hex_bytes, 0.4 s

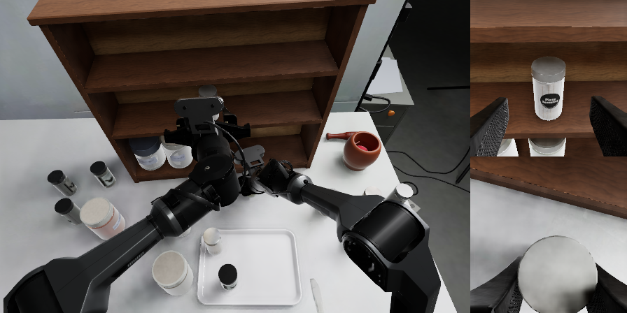R 36 710 414, -16 87 46, 95 0 33, 41. L -66 430 420, -7 26 96, 100 0 8, 64. Camera 778, -2 81 58, 100 2 0

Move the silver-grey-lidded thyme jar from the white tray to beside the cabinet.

8038037F9800800800FFF7FC8038008008008005CD
